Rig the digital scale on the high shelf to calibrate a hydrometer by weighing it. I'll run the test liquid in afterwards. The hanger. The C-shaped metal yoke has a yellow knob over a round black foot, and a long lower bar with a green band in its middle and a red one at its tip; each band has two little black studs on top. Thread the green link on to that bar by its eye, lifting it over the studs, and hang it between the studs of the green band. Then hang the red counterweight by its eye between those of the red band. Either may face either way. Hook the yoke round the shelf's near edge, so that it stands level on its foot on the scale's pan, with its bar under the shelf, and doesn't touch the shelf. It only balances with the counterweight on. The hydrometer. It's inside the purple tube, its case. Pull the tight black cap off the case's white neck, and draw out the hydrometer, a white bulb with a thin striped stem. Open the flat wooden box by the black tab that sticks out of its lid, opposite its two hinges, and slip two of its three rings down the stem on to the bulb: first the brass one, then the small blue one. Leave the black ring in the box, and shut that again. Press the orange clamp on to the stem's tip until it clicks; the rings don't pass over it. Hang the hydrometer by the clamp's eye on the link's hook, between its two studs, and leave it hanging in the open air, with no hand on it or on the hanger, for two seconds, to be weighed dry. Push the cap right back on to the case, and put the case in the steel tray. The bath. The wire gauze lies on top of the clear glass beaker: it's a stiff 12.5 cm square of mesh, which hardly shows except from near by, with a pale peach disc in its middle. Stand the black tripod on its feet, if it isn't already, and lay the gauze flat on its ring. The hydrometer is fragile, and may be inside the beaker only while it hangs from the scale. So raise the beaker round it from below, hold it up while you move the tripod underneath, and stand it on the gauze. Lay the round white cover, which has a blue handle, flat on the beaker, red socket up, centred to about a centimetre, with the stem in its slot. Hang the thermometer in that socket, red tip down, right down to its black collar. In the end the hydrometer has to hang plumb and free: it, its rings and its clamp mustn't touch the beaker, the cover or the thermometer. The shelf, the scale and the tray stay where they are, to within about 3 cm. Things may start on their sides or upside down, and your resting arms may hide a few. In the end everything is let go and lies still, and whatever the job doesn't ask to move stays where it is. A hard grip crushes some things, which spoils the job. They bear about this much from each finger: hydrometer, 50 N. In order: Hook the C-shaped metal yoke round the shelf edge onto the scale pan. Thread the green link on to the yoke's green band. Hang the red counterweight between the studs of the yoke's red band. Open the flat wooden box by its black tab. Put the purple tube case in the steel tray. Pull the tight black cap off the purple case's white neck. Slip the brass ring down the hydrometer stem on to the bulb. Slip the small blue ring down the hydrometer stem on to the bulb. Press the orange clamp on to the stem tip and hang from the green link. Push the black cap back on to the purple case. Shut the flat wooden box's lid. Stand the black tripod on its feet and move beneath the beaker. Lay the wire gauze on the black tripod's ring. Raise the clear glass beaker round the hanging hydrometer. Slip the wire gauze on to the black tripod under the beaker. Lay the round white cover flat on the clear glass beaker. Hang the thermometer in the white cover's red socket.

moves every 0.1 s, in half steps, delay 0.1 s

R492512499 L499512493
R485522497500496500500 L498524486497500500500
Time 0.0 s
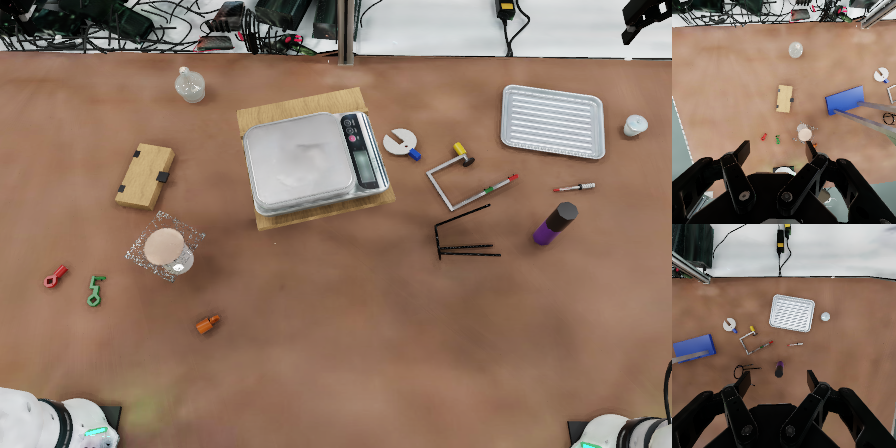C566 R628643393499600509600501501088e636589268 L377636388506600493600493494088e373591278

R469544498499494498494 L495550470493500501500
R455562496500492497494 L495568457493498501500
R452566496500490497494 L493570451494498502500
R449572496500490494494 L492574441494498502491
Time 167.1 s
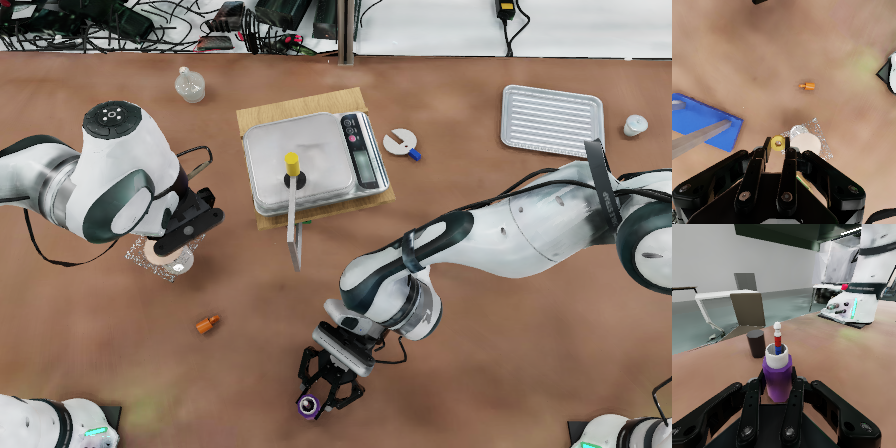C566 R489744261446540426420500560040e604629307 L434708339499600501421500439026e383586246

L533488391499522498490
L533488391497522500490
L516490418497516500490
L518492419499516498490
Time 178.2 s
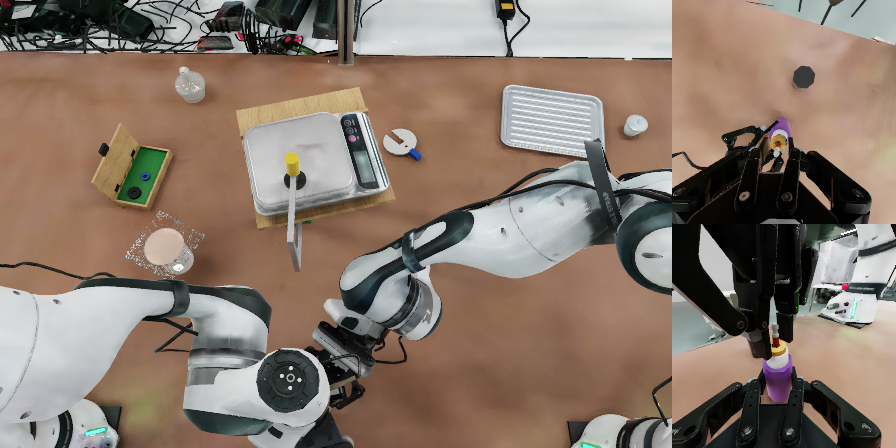C566 R489744261446540426420500560040e604629307 L491729264500600500404500473036e398590261

L497488503
L497478503
L497450503
L497422503
L483402514
L469394529507502499500
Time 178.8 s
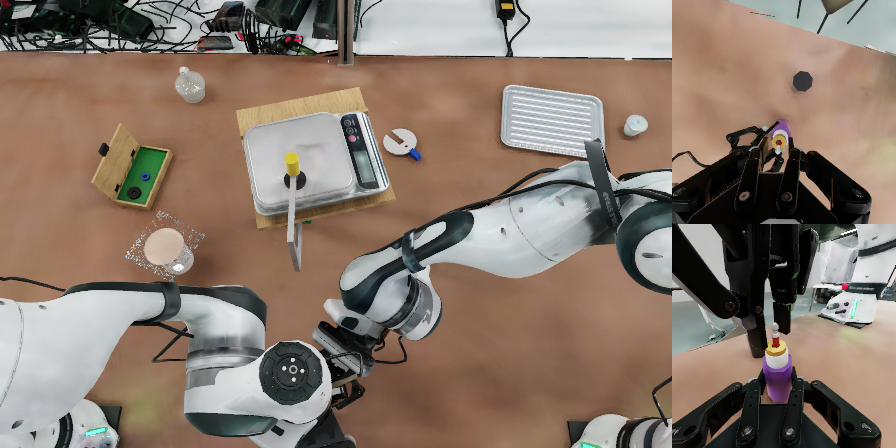C566 R489744261446540426420500560040e604629307 L491724263500600497404499473036e395589256

L445410547510502499500
L429428558510502499500
L423450558507502499500
L417468560
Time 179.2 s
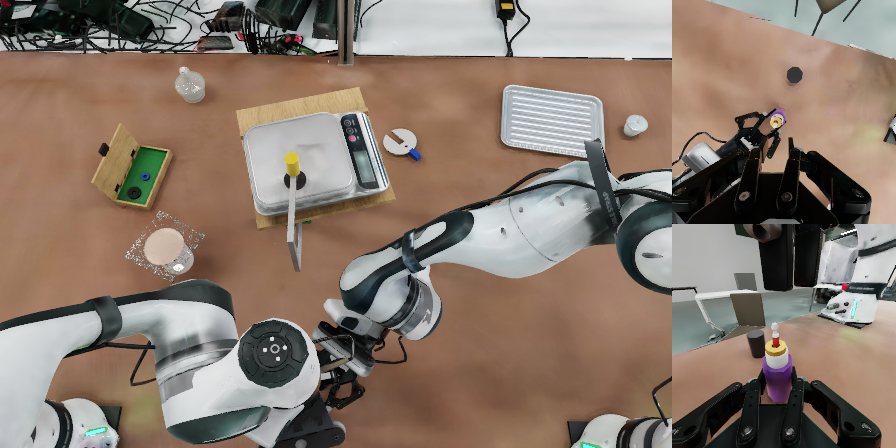C566 R489744261446540426420500560040e604629307 L486711269499600500403499474036e387587238

L416478559
L414482560
L436488542
L437488540497496497500
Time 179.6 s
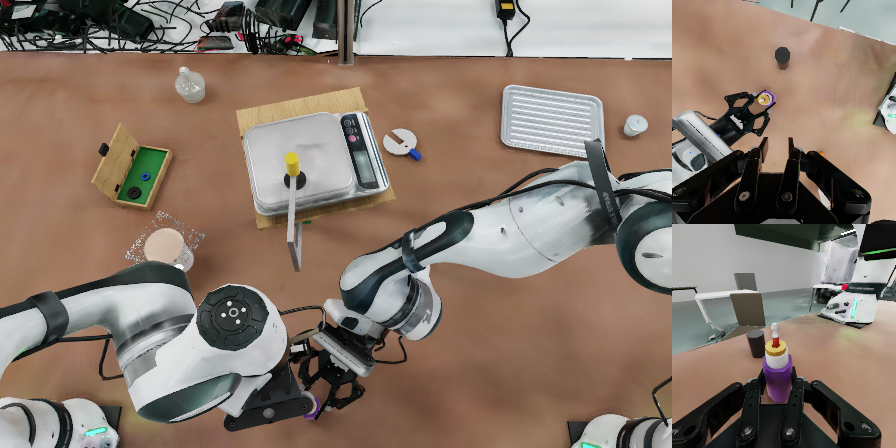C566 R489744261446540426420500560040e604629307 L476708279499600502403499474036e380588230

L437488543
L429486553497496497500
L442488539
L440488543497496497494
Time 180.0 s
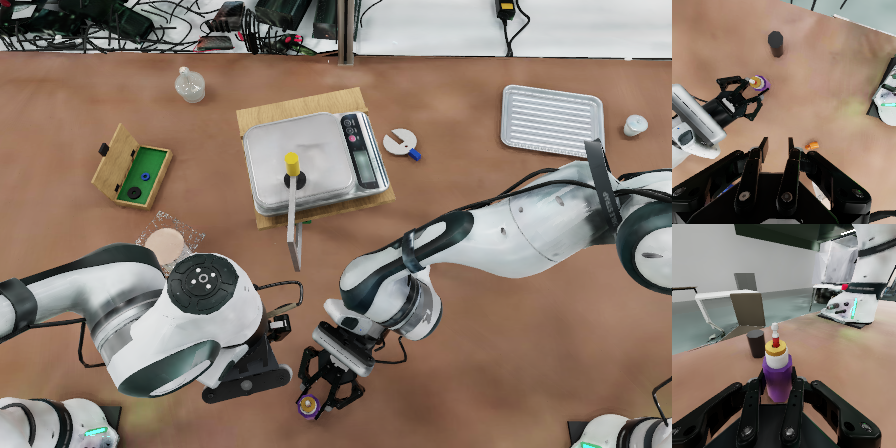C566 R489744261446540426420500560040e604629307 L468706287499600501404499473036e377589227

L438490548499494498494
L432490558499492498494
L442494549499494498500
L439496558500494500500
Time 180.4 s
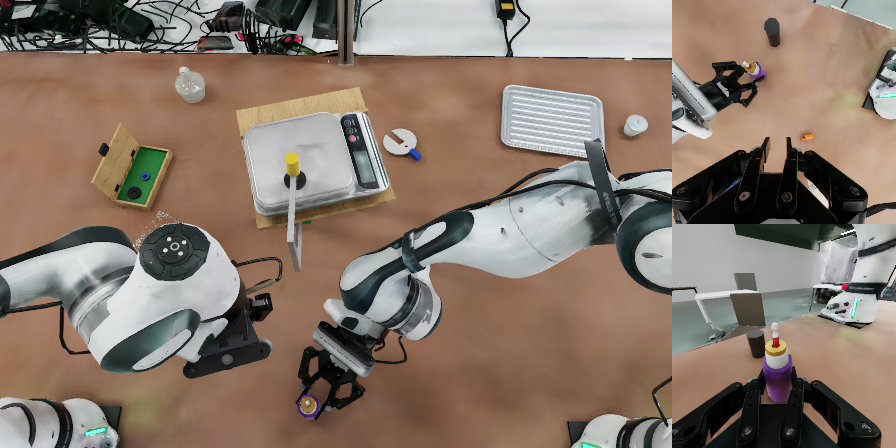C566 R489744261446540426420500560040e604629307 L462704293500600501405500470030e375589226

L435496563500492500500
L429496574500490503500
L440498559500494503500
L438498560500492503500
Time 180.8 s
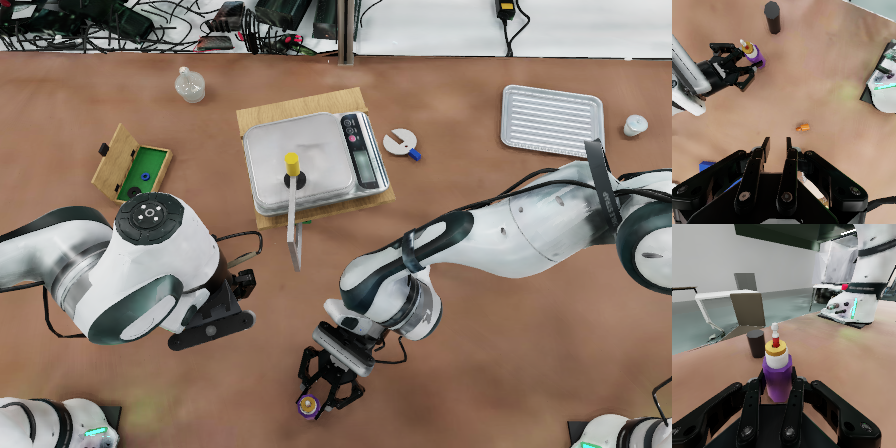C566 R489744261446540426420500560040e604629307 L454703304501600501406501465030e375589226

L438502563500492503500
L433504573500490503500
L430506581498488501500
L431510585498486501500
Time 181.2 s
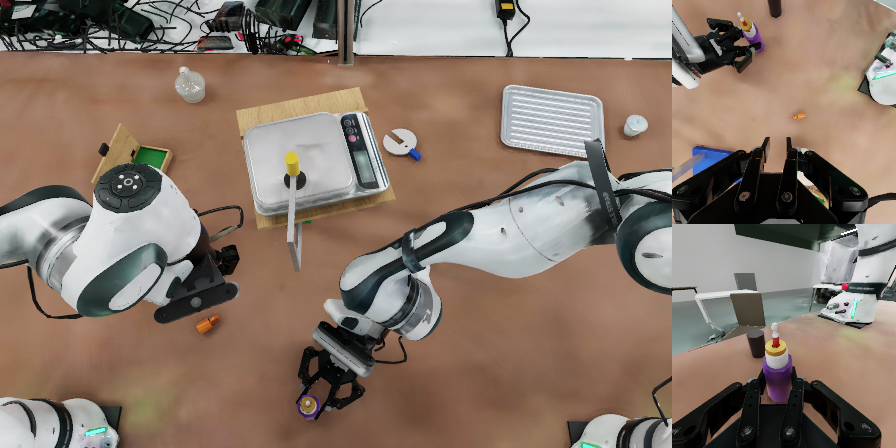C566 R489744261446540426420500560040e604629307 L447702313500600501408501460030e376589227

L435514587498486501500
L457516563498490501500
L462518566497490500500
L464518572497488500500
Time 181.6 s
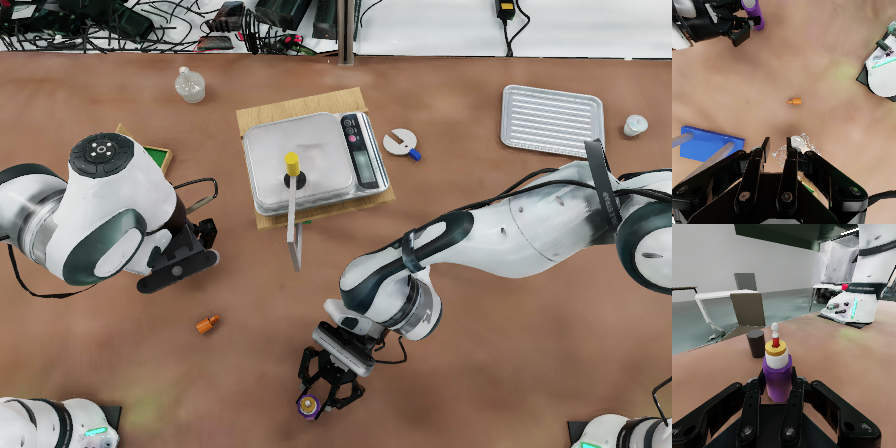C566 R489744261446540426420500560040e604629307 L437702322500600502412500453030e377588229

L456518587497486500500
L466518571497488500500
L466522574497486500500
L466524577499484498500
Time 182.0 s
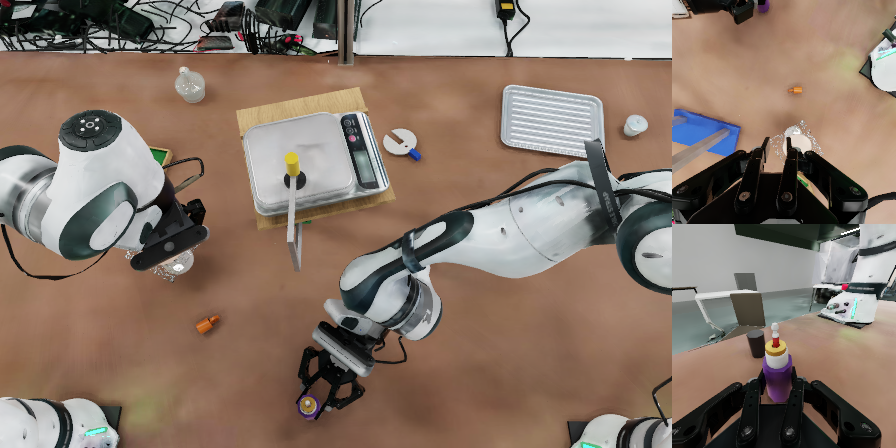C566 R489744261446540426420500560040e604629307 L431703332499600501415500447030e379587236

L458526586499480498500
L466522571499484498500
L464526572497482500500
L463528576497478500500
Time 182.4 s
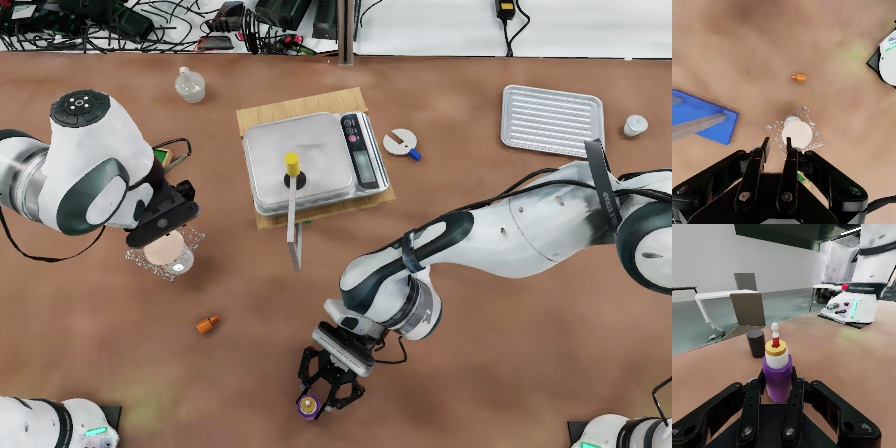C566 R489744261446540426420500560040e604629307 L425705342500600501419500441030e380586243

L456530584500474500500
L467528570499480498500
L464532572499480498500
L463534574499476498500
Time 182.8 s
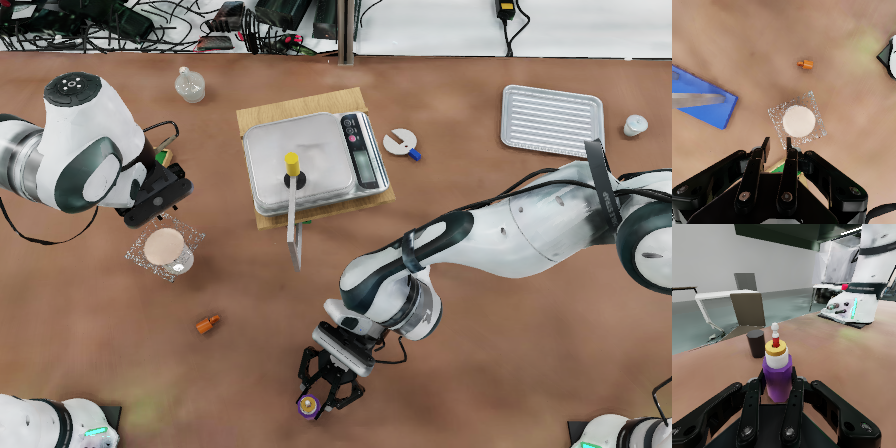C566 R489744261446540426420500560040e604629307 L419708351500600501425500433030e380586252

L455538583500472500500
L465532567499478498500
L462536569499478498500
L460540573499476498500
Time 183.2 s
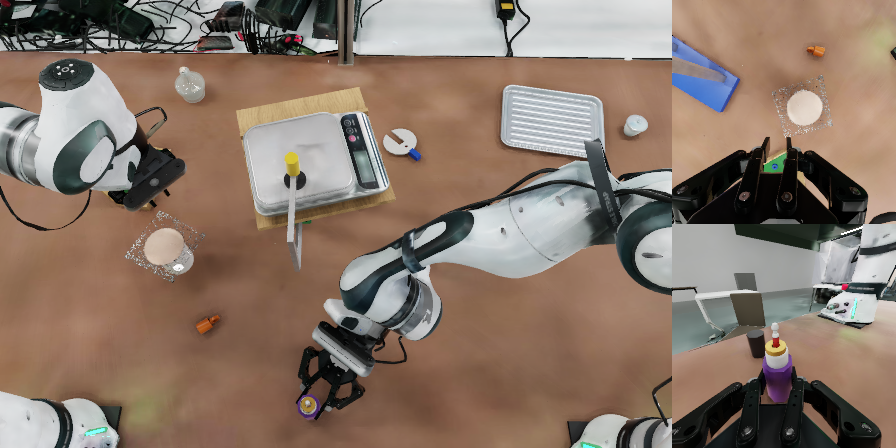C566 R489744261446540426420500560040e604629307 L413711360499600501433500426030e380587260

L454544581500472500500
L465538567499476498500
L463544568499474498500
L460548571499472498500
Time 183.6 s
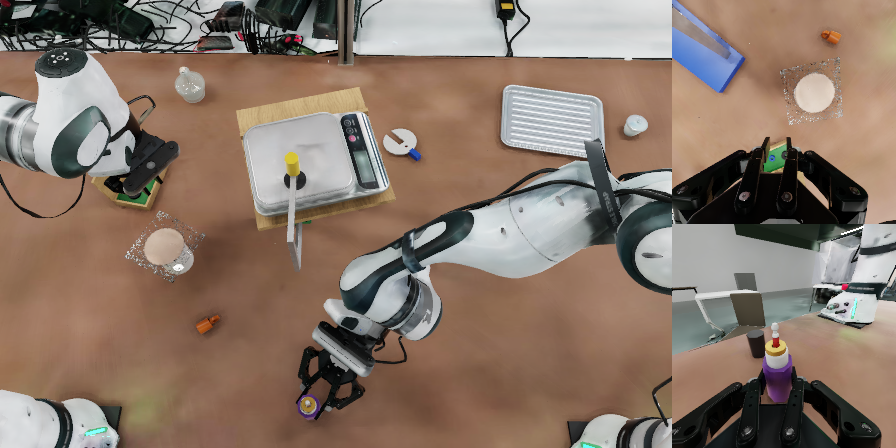C566 R489744261446540426420500560040e604629307 L406715369499600501442500419030e379588269

L453550577499470498500
L447556579499468498500
L444560582499468498500
L453558571499470498500
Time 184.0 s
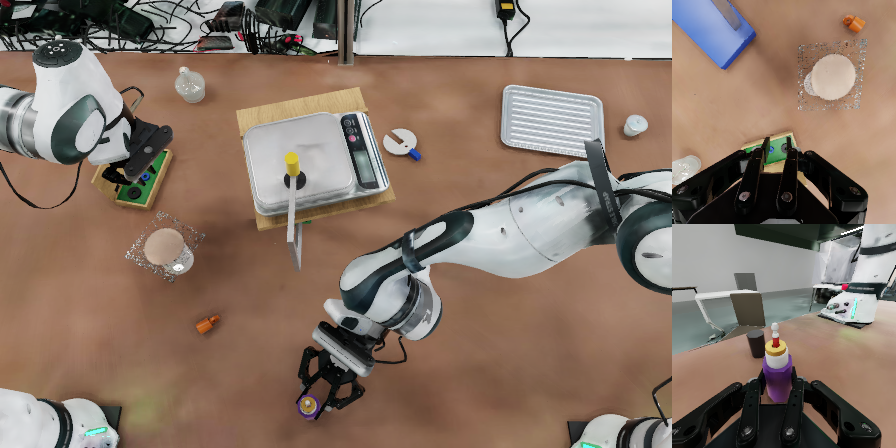C566 R489744261446540426420500560040e604629307 L399720378499600500453500412030e377591279

L456558566500472497500
L461554559500472497500
L463548555502474499500
L474536540502482499500
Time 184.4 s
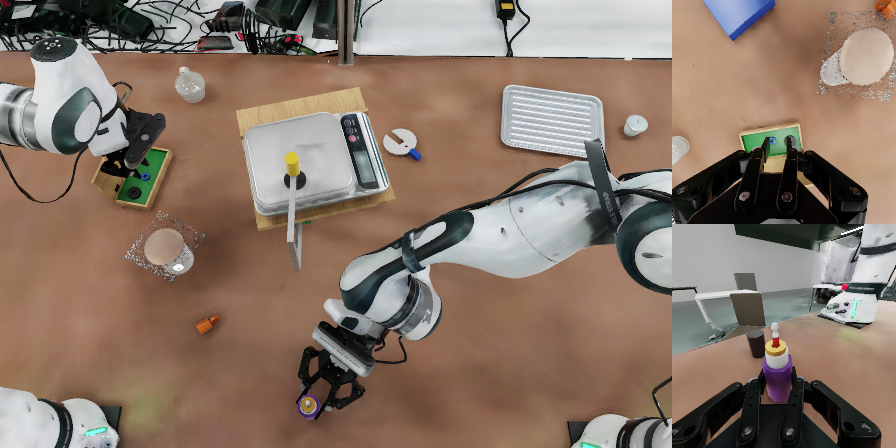C566 R489744261446540426420500560040e604629307 L392727386499600500466499406030e376595288

L479532537502484499500
L482528531502486499500
L482528528502486499500
L482526526502488499500
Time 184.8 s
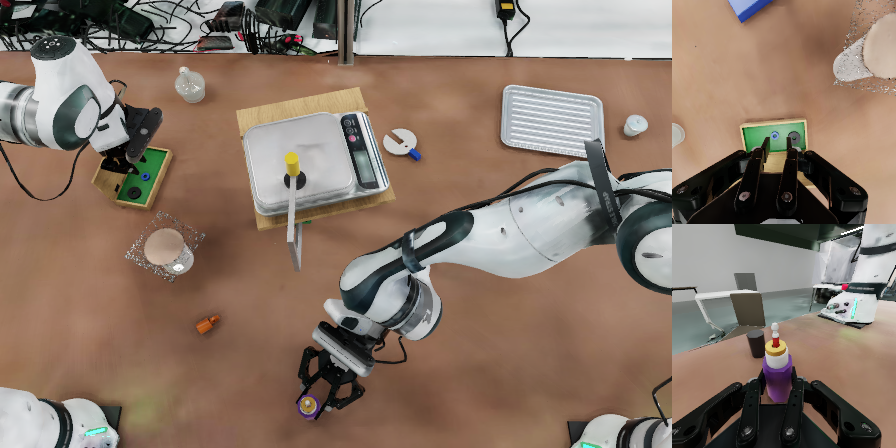C566 R489744261446540426420500560040e604629307 L389730390499600500472500404030e375598292

L484526524500488497500
L483526523499490498500
L483526523500490497500
L487522519502492499500
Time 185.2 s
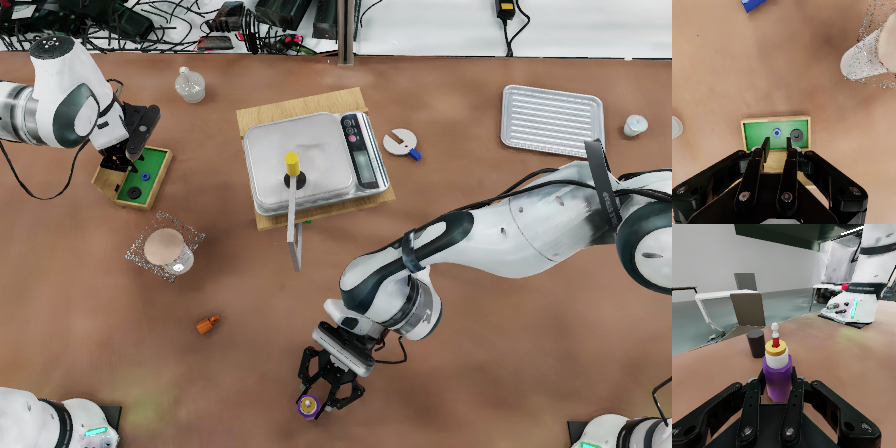C566 R489744261446540426420500560040e604629307 L387732392499600500476500403030e374599294

L490520516502492499500
L492520515502492499500
L493518514502492499500
L493516514500494500500
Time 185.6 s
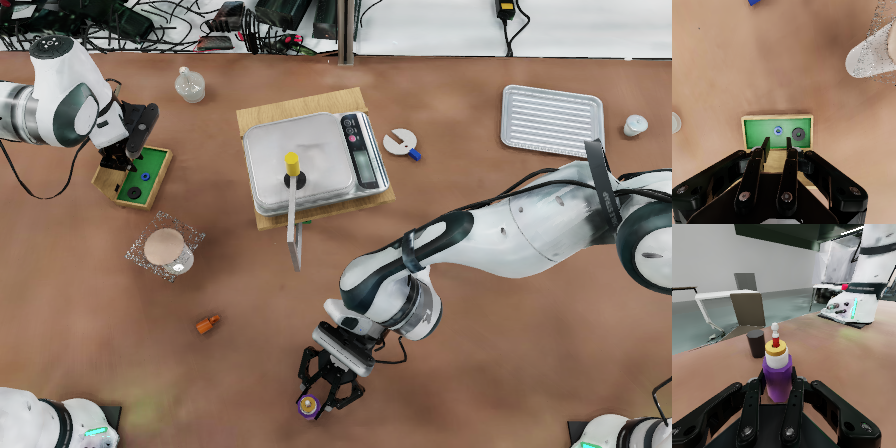C566 R489744261446540426420500560040e604629307 L386733393499600500478500402030e374600296

L493516511
L495514510
L497514508
L495514507
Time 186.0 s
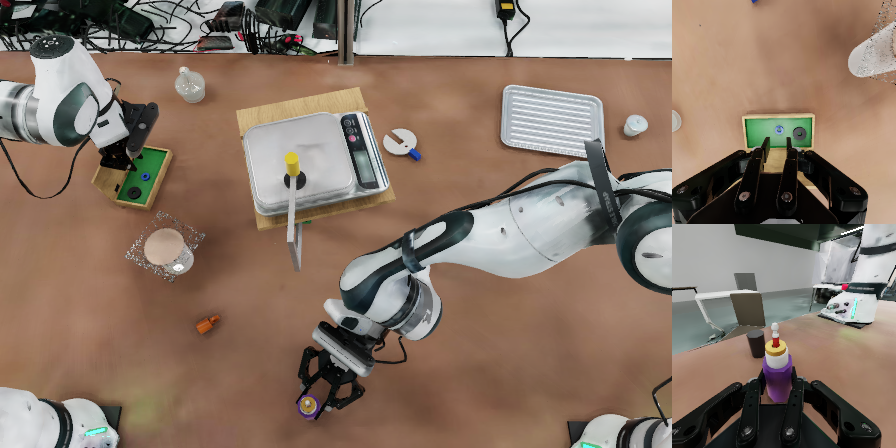C566 R489744261446540426420500560040e604629307 L386734394499600500479500402030e374600296

L495514507
L495514507
L497514505
L497514505
L497512505
L497510505
L497508505
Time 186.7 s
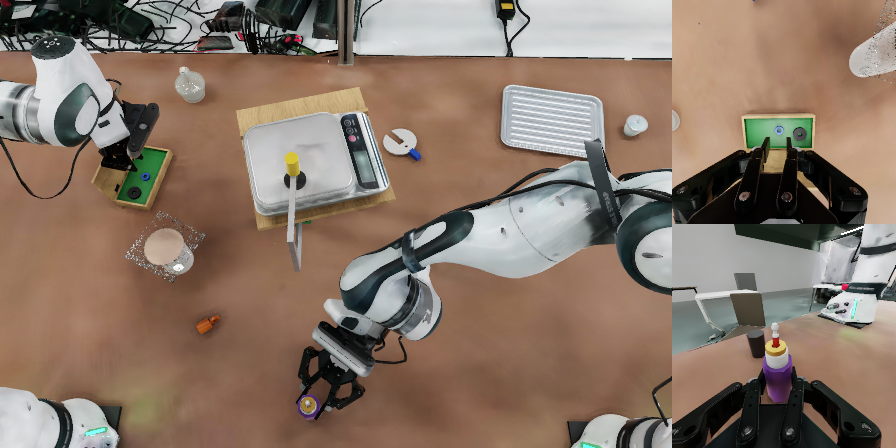C566 R489744261446540426420500560040e604629307 L385735394498600500480500402030e374601297

L497508505
L501506504
L503504503
L504500502
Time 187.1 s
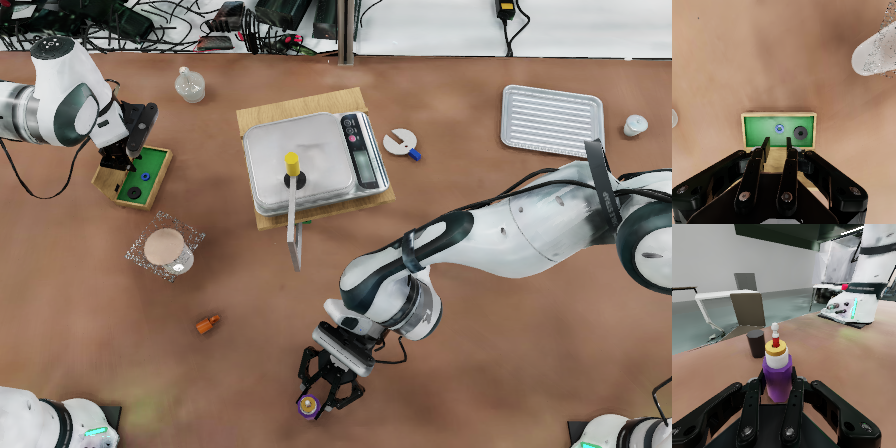C566 R489744261446540426420500560040e604629307 L384735395498600500481499402030e373602298

L506500500
L506500500
L506500500
L506500500
L506500500
L506500500
hold
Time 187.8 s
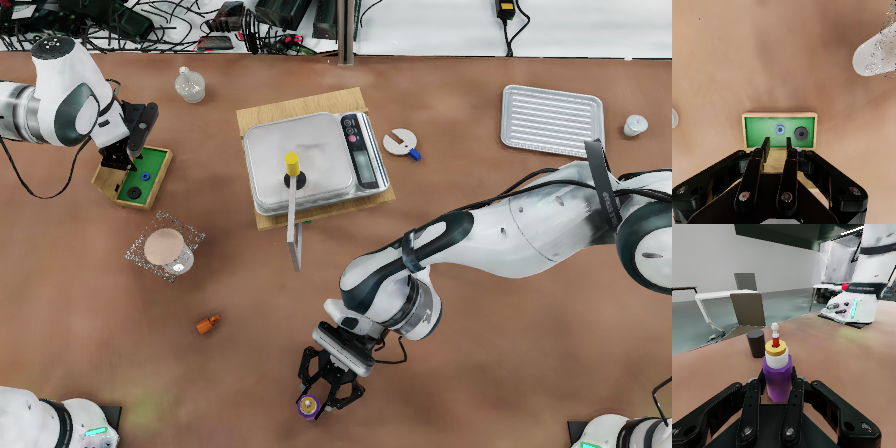C566 R489744261446540426420500560040e604629307 L385736395499600500481500402030e373602298

hold
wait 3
L499508498
L499516498
L499534498
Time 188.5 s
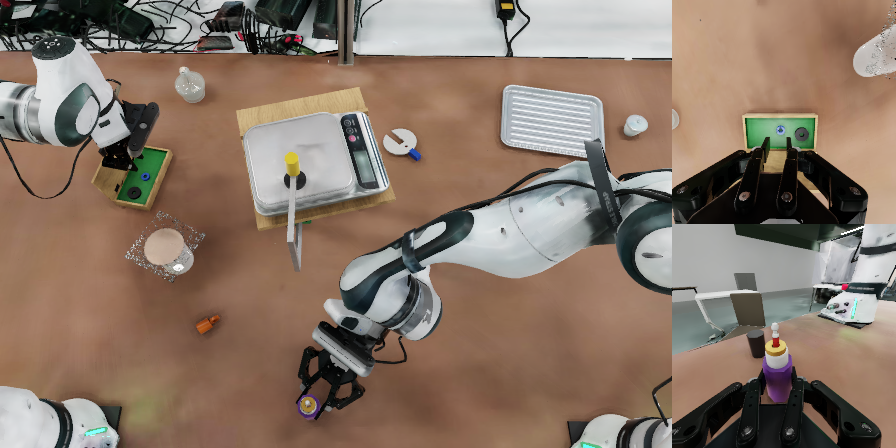C566 R489744261446540426420500560040e604629307 L385736395499600500481500402030e373602298

L500548497
L500540497
L500542497
L497536497
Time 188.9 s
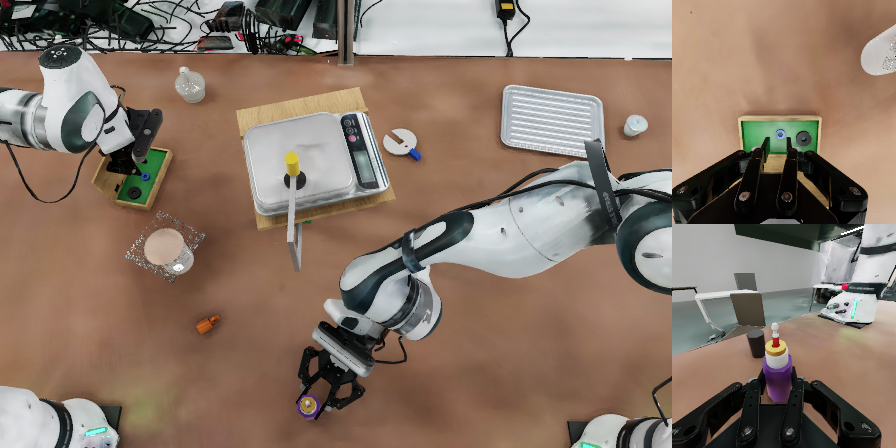C566 R489744261446540426420500560040e604629307 L385741395499600500480500402030e373604301

L496528498
L494524500
L494520500
L494518500
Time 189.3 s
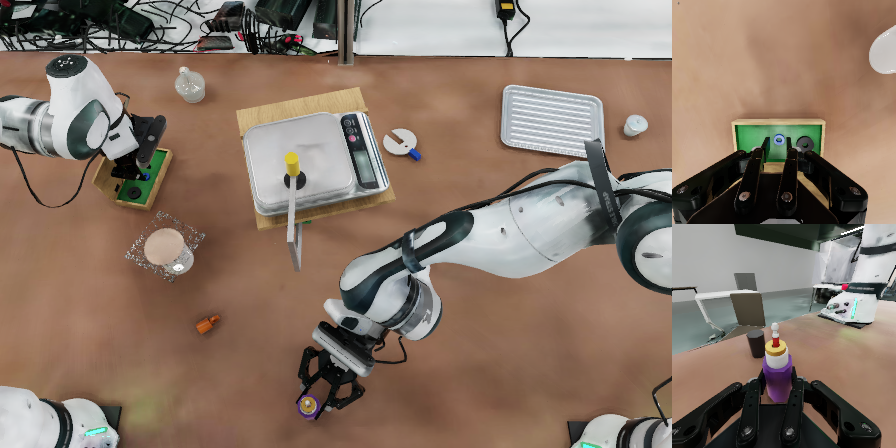C566 R489744261446540426420500560040e604629307 L386746395500600500480500402030e373606303

L496518501
L494520502
L494516502
L494512502
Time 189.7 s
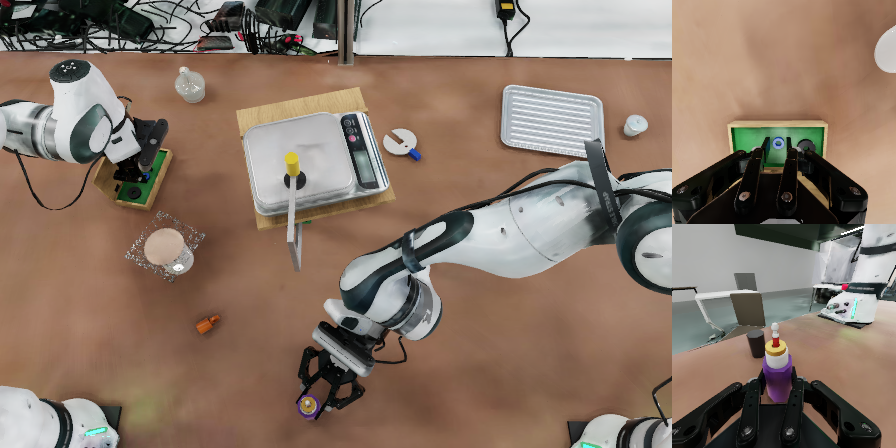C566 R489744261446540426420500560040e604629307 L386749394500600500480500402030e373607305

L491510502
L491504502
L491502502
L491500502
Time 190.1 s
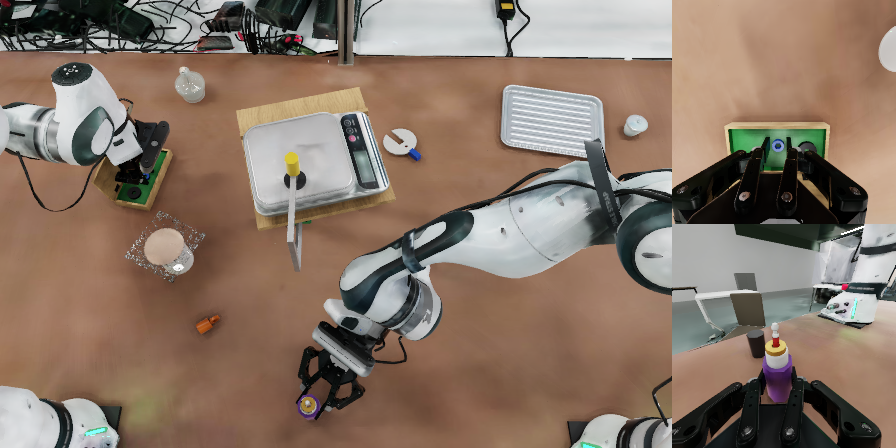C566 R489744261446540426420500560040e604629307 L386751394500600500480500402030e373608306

L491500502
L491500502
L494500502
hold
hold
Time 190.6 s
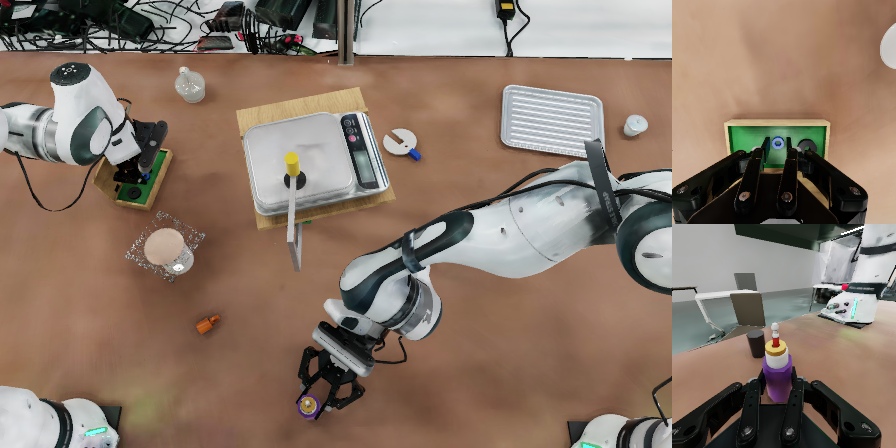C566 R489744261446540426420500560040e604629307 L385751395499600500481500402030e372608306

hold
hold
hold
hold
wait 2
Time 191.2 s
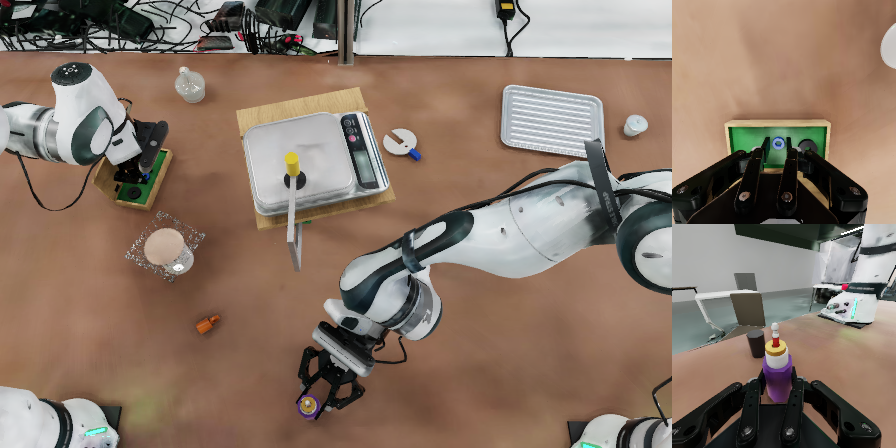C566 R489744261446540426420500560040e604629307 L385751395499600500480500402030e373608306

hold
L499500498499500498470
L499500498499500498470
L499500498499500498471
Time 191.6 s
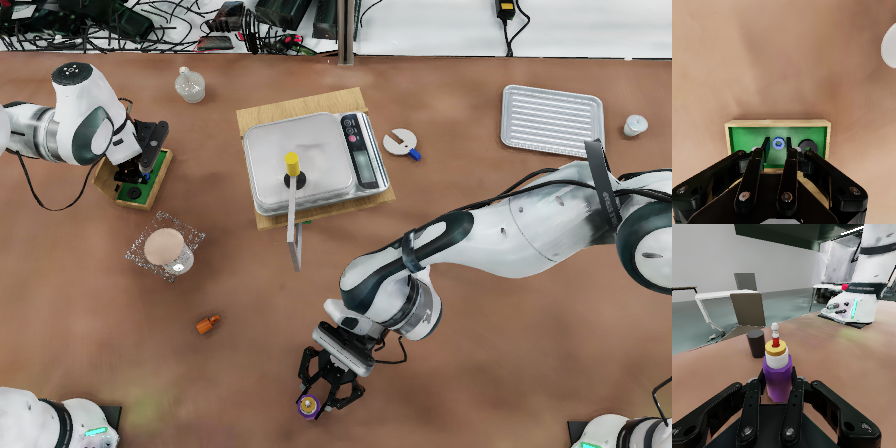C566 R489744261446540426420500560040e604629307 L385751395499600500480500402025e373608306

L500500500500500497481
L502500499500500497481
L502500499500500497481
L502500499
L502500499
L502500499
L502500499
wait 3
L503500497
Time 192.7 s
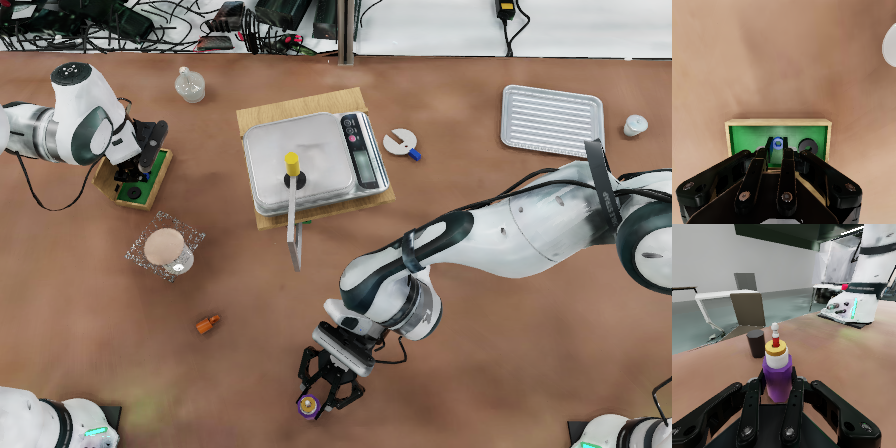C566 R489744261446540426420500560040e604629307 L385751395499600500481500402019e373608306

L503500497
L503500497
L503500497
L503500497
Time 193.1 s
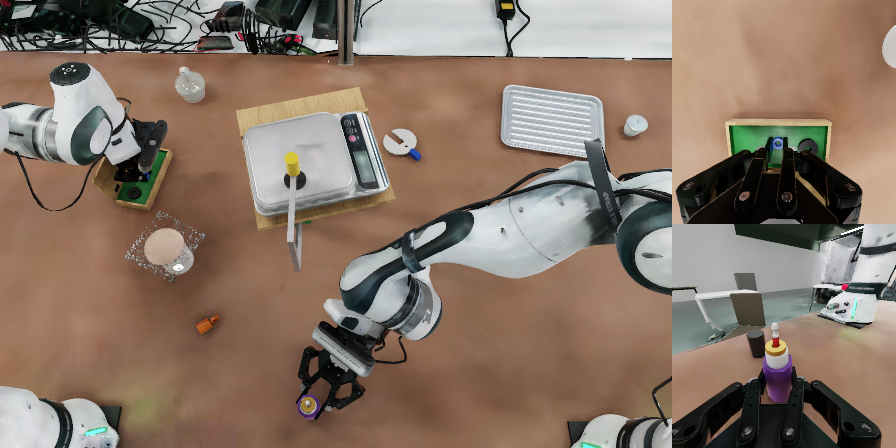C566 R489744261446540426420500560040e604629307 L385751395500600500481500402019e373608306

hold
hold
hold
hold
